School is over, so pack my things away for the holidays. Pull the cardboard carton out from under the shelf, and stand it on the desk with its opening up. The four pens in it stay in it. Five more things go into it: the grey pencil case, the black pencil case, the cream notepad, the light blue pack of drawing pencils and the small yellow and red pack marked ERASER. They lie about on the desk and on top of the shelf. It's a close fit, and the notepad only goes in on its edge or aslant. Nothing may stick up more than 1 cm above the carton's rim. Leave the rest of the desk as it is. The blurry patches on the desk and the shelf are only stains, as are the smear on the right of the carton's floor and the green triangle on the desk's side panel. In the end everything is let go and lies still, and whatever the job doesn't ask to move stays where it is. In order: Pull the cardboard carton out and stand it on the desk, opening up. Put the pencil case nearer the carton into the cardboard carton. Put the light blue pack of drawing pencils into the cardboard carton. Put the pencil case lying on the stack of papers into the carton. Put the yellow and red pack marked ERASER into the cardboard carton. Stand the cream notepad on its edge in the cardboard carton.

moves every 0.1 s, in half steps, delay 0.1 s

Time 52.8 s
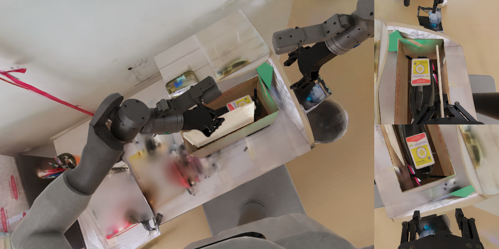C571 R528669313452588493486500599061e614589263 L484666287564575515539485409004e389623220

L509562500497500505497
L509554495
L508554497498502504497
L508566502497502505497e512508512
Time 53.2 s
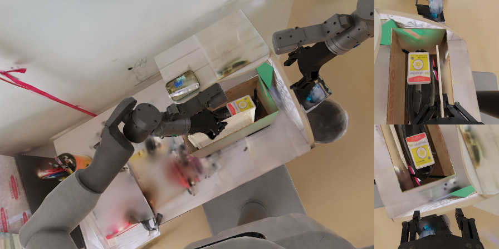C571 R528669313452588493486500599061e614589263 L485677287562577515540485409004e390626221

L510552498e510504511
L506546501497500505497
L507552503499500506497
L507538499
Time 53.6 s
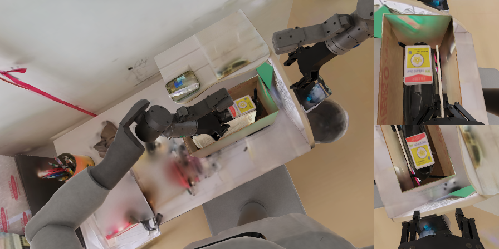C571 R528669313452588493486500599061e614589263 L486688288558580513540486410004e392627223

L506518496
L504506502500500500514
L504502500500502500507
hold
